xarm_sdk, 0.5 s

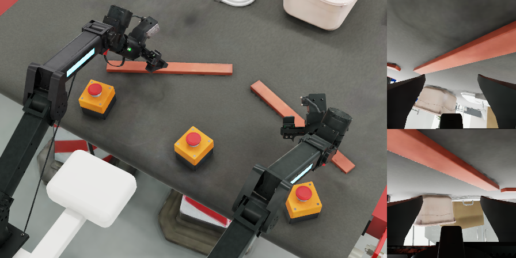R 688 -230 55, 71 47 -52, -55 83 1, 84. L 657 236 56, 56 -40 -72, 34 91 -24, 83. Camera -297 -466 1350, 50 30 -81, 52 -86 0
right.set_servo_cartesian([688.4, -229.5, 55.4, 179.1, 58.4, -147.3])
right.set_gripper_position(848)
left.set_servo_cartesian([657.1, 235.7, 56.2, -161.5, 40.5, 171.8])
left.set_gripper_position(843)

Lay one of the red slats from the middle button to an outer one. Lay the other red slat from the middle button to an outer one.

right.set_servo_cartesian([694.3, -228.6, 43.8, 179.0, 57.4, -147.9])
right.set_gripper_position(850)
left.set_servo_cartesian([670.3, 233.0, 48.9, -173.5, 48.2, 154.0])
left.set_gripper_position(850)
